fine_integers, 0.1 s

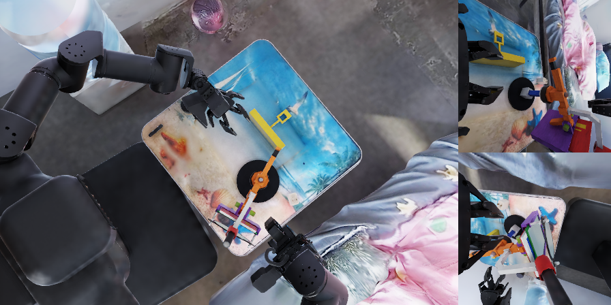R 373 -277 240, 8 46 -89, -15 88 44, 31. L 495 21 140, 15 -80 -58, -98 -5 -19, 52. Camera 313 -153 1497, 7 9 -99, 78 -62 0
37318,-27734,23971,-2002,29393,7024,3114,49462,2088,13987,16736,-17510,10491,5187

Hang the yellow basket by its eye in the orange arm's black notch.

37312,-27742,23966,-1982,29399,7027,3214,50616,3032,13318,17155,-17517,10412,5220
